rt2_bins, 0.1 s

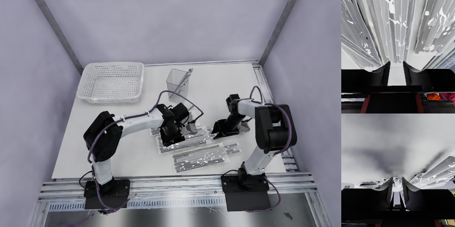R 239 -212 19, -7 25 -97, -98 -19 2, 26. L 201 30 55, 2 -15 -99, -98 -19 1, 40. Camera -186 -9 937, 52 2 -85, -3 -100 -4

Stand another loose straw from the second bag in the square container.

0 128 128 128 128 128 128 174 128 128 128 128 128 128 134
